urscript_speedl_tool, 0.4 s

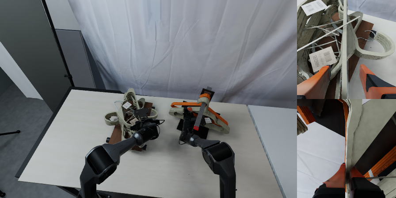R 284 796 607, 26 11 96, 41 88 -22, 4. L -15 792 504, -17 73 66, 96 -1 27, 50. Camera 946, 2 75 66, 100 -2 0

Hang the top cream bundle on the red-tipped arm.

speedl(in_tool([0.000, 0.006, 0.025, -0.01, 0.05, 0.00]), a=5) # right
rq_move(255) # right
speedl(in_tool([0.000, -0.002, 0.001, 0.00, 0.00, 0.00]), a=5) # left
rq_move(128) # left
